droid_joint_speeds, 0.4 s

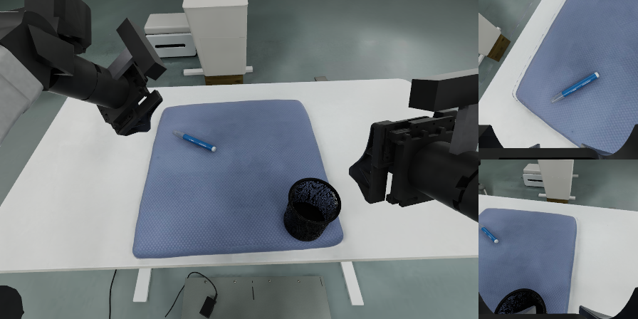R joints 13 64 69 -37 -1 0, 317 -173 184, 83 20 -52, 23 -97 -1, 51. L joints 1 111 118 -63 19 55, 468 231 150, 54 -33 -78, -78 -54 -31, 49. Camera 114 15 487, 60 3 -80, 1 -100 -2

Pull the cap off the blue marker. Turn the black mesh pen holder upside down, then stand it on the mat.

[0.13, -0.11, -0.33, 0.25, 0.03, 0.00, 0.34, 0.00, 0.72, 0.70, -0.35, 0.15, 1.03, 0.41]
